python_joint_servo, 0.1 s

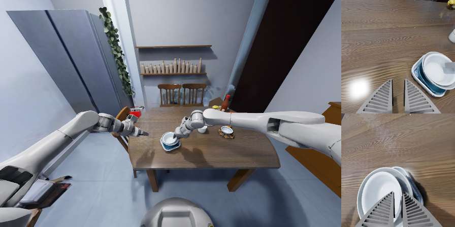R joints 20 -43 -93 -98 138 -14 -45, 593 -9 84, 38 33 -86, -5 -93 -37, 15. L joints 30 60 17 -107 -86 64 11, 581 223 140, 50 -38 -78, -35 -91 22, 24. Base. Camera 51 27 689, 83 0 -56, -1 -100 -2
right.servo_j([0.354, -0.744, -1.630, -1.704, 2.406, -0.243, -0.793])
right.gripper.move(0.015)
left.servo_j([0.532, 1.050, 0.303, -1.860, -1.495, 1.110, 0.184])
left.gripper.move(0.024)
base.move(0.000, 0.000, 0.000)

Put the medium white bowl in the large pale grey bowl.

right.servo_j([0.361, -0.760, -1.630, -1.731, 2.414, -0.241, -0.805])
right.gripper.move(0.016)
